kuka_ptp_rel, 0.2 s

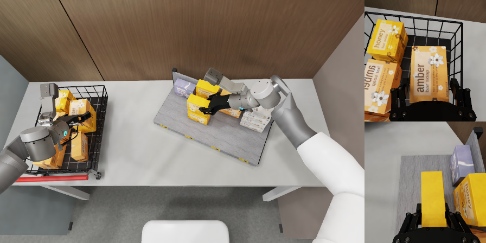R joints 78 38 -80 -71 51 35 43, 580 -82 147, 31 64 -70, 90 -43 1, 34. L joints 56 105 -45 -107 -122 21 37, 531 387 169, 70 9 -71, 14 -99 0, 72. Camera 139 -25 879, 45 3 -89, 0 -100 -3

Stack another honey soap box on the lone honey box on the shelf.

R: PTP_REL {A1 -0.45, A2 -0.08, A3 -0.15, A4 0.34, A5 -0.14, A6 -0.64, A7 -0.06}
R: GRIP(0.6)
L: PTP_REL {A1 1.40, A2 0.42, A3 0.63, A4 0.33, A5 0.87, A6 -1.70, A7 -0.81}
L: GRIP(68.3)
